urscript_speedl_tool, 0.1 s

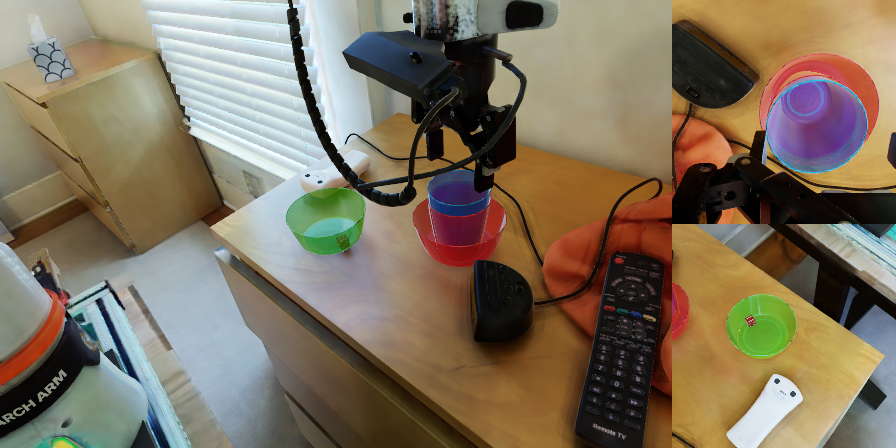R 96 310 467, -1 100 0, -45 0 90, 88. Camera 431, -11 61 79, 98 17 0

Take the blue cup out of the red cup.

speedl(in_tool([0.003, -0.001, -0.001, 0.00, 0.00, 0.00]), a=5)
rq_move(1)
